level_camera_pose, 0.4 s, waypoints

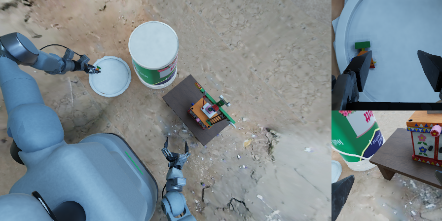R 57 892 -21, 9 45 89, 95 24 -22, 100. L -474 1124 448, 44 87 22, 75 -22 -63, 60. Camera 1205, 0 99 14, 100 0 0
R514723245509545589595524478100 L382781362544587522575478437060

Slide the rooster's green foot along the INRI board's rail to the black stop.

R514723245509545589595524478101 L373785364518595527584499446060
